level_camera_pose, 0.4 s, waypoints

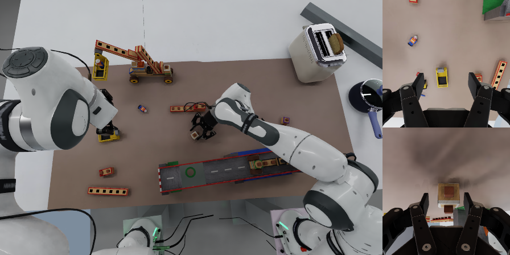R 32 909 178, -56 70 -43, 60 0 -80, 57. L -265 597 169, 0 100 0, 12 0 -99, 68. Camera 934, 1 97 23, 100 -1 0
R508727294444570457560500420057 L434649292500600500512500401068

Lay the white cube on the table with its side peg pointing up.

R508727294444571457560500420016
